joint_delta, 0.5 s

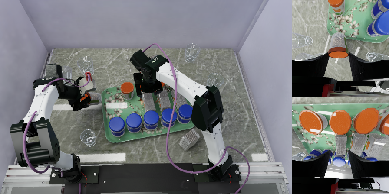R joints 41 123 115 -66 8 30, 342 -9 120, 29 9 -95, 20 -98 -3, 64. L joints 9 83 62 -50 39 76, 312 278 127, 34 -57 -74, -93 -34 -16, 66. Camera -180 23 962, 51 -2 -86, -2 -100 2

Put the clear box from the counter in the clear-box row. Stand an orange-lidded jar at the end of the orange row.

R442519606497515391522 L353603704356311486459
